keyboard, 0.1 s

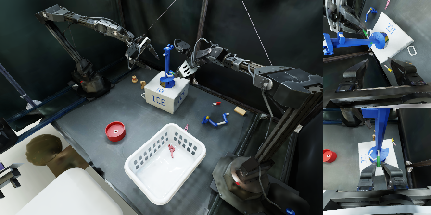R 75 458 654, -56 70 44, 63 1 78, 11. L -45 438 735, 72 69 -13, -70 68 -22, 61. Camera 654, 0 73 68, 100 0 0

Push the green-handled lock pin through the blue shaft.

R> r1 k1 l1 x11 L> x1
